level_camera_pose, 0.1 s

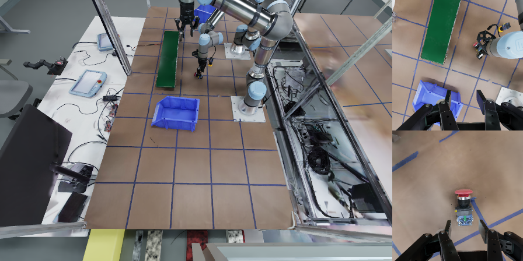R 83 960 1097, 0 100 0, 46 0 89, 53. L -32 553 957, 0 100 0, 95 0 31, 50. Camera 1019, 3 88 48, 100 -4 0
R521740524500600500546500589053 L492638489500600500595500531050

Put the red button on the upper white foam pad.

R521742524500600500546500589054 L492638489500600500595500531051
